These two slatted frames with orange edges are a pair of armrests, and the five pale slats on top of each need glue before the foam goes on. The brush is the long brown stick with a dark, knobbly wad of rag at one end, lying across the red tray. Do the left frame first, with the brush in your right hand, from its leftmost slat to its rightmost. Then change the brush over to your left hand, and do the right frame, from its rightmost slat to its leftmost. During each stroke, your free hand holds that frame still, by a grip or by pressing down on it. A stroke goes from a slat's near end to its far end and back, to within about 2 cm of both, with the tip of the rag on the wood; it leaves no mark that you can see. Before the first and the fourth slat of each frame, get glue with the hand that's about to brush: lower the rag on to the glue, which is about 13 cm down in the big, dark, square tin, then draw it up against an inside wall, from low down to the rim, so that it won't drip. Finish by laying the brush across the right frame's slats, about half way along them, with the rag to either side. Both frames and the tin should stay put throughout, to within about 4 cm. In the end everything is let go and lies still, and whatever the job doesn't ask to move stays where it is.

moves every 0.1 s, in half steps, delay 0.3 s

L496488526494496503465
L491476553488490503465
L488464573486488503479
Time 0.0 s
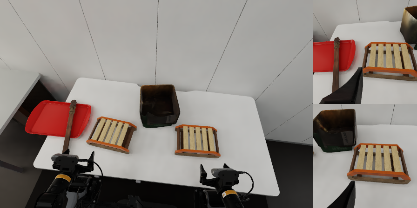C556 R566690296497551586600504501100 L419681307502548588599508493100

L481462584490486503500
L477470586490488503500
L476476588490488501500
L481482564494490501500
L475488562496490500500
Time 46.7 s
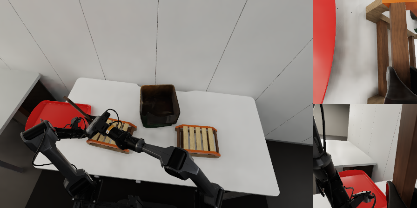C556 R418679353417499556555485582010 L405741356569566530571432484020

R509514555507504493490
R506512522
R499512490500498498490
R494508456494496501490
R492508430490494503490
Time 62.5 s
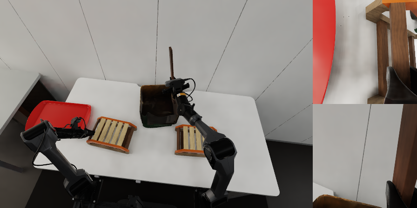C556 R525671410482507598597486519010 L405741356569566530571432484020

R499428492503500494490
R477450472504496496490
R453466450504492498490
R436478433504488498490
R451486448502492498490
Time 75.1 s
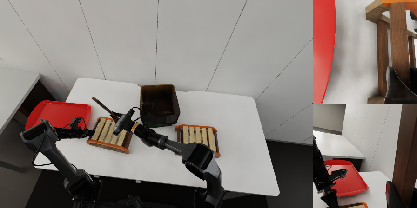C556 R447680355418500558556476579010 L405741356569566530571432484020

R492510434490500503490
R494510430490500503490
R497510440490500501490
R497510444490500501490
R498510452492502501490
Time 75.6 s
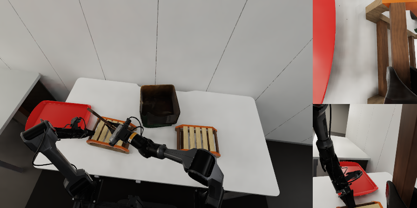C556 R444680341417500556555479581010 L405741356569566530571432484020

R498510456492502501490
R501510470494502501490
R504512482494502499490
R508488495494502499490
R508466503
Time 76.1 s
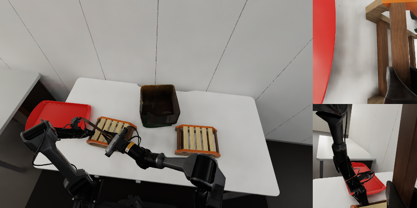C556 R442679330417500556555482582010 L405741356569566530571432484020

R508468505
R507476505
R507490505
R504498504
R504498504
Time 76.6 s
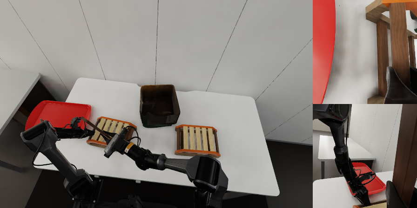C556 R442676329417501556555483582010 L405741356569566530571432484020

R504496504
R504496502
hold
hold
hold
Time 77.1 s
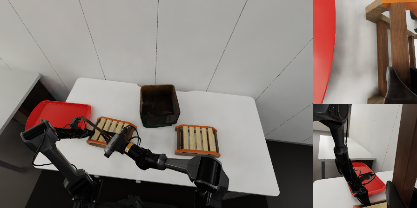C556 R442675329417502556555484582010 L405741356569566530571432484020

hold
R518492521498502502490 L500500500500500500523
R538480541496504504490 L500500500500500500523
R551472558497506508490 L500500500500500500518
R540480541497504506490
R541484537496502504490
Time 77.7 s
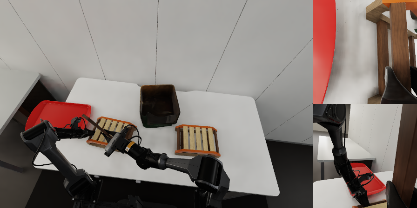C556 R443675330418502556556484582010 L405741356569566530571432484024

R547484536496502502490
R556482543496504502490
R543486534
R545488532496504502490 L496496496
R553488535496504502490 L490492495
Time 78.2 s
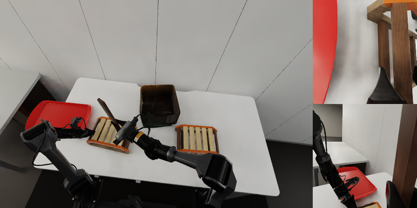C556 R455668342421499561561490579010 L405742356569566530572432485042

R562486539494506503490 L488488495
R547490530496504502490 L488488495
R549492528496506500490 L481480494502500502500
R557494531496506500490 L475472490504498504500
R567492534494508501490 L469466489504496504500
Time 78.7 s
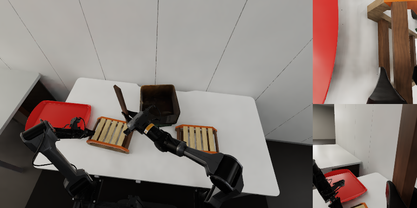C556 R466663351424498565565494575010 L404741356569566529572432485042

R552494526496506500490 L475472492
R552496524496506498490 L479462492509496507500
R560496525494508499490 L477448494513494515500
R573496528494510499490 L475436494516492519500
R554498521494508501490 L479452494513494515500
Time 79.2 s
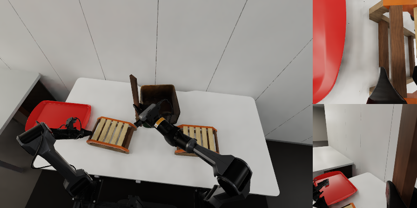C556 R479659357429498570570497571010 L400738354567567532573433486042

R556500519496510498490 L486456497512496517500
R564502520494512499490 L492452499514498521500
R576500521494514499490 L492444503516498527500
R558502517494510499490 L494460503512498521500
R527506508 L505464506510502527500
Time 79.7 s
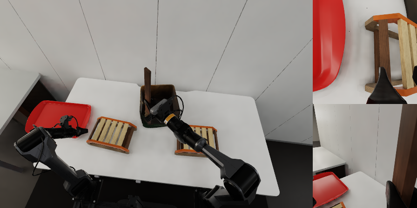C556 R492656363434499575575500566010 L397727354559570540580442483042

R506510501 L517464511507506536500
R500510498 L538464517506512542500
R498510498 L550470518502514544500
R498508498 L556470519506512546500
R498510498 L554466521512510545500
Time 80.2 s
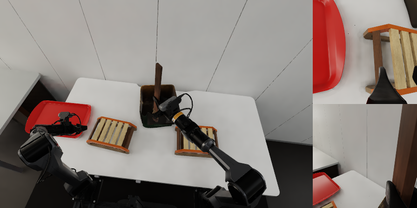C556 R501655365439501579579501561010 L399718355546576545589460477042

R498508500 L554458523520508542500
R498506500 L554452525526508540500
L536466519518504526500
L536464519524502524500
L544458520528502522500
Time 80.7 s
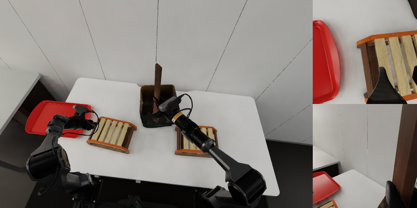C556 R501656365439502579579501561010 L413710359528584546593489464042

L540460519528502520500
L544454518531502515500
L552450518535504511500
L546454516533504509500
L549450514536504503500
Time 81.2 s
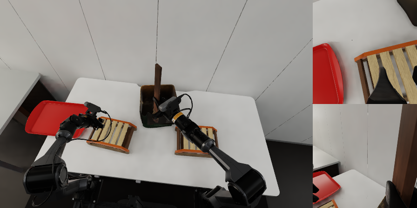C556 R501656365439502579579501561010 L423704362519581556591507459042

L557446511540504500500
L549450510536504499500
L551446508538506493500
L561442505539508489500
L551448504535506489500
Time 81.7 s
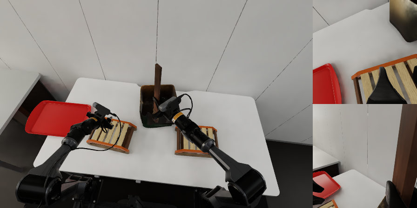C556 R501656365439502579579501561010 L436697363519568571588521457042

L552446499535508485500
L560442493536510479500
L548448494530508481500
L551446489530512477500
L561444485530516473500
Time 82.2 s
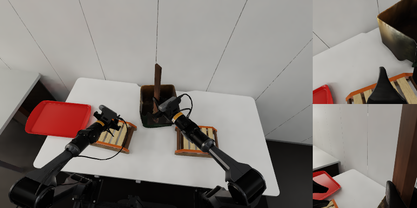C556 R501656365439502579579501561010 L448691362528551581586524455042

L549452488526514478500
L553446483526518474500
L560442477525520470500
L548452480520516476500
L550452476518520472500
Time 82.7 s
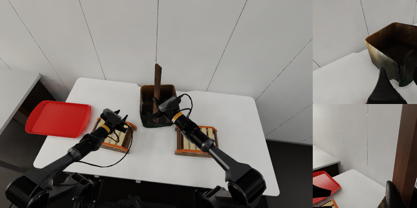C556 R501656365439502579579501561010 L459685359541534585585520451042

L556450473517524468500
L565442466519528462500
L567436464519530460500
L574450471509532467500
L580466479502532476500
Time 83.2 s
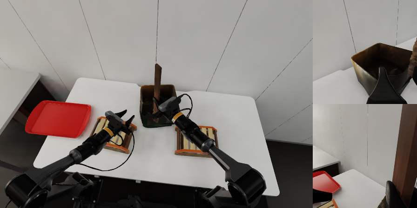C556 R501656365439502579579501561010 L469678354557517581580510441042

L567478486501526486500
L554470501503518490500
L543464512505512492500
L537462515507510493500
L533468513506508495500
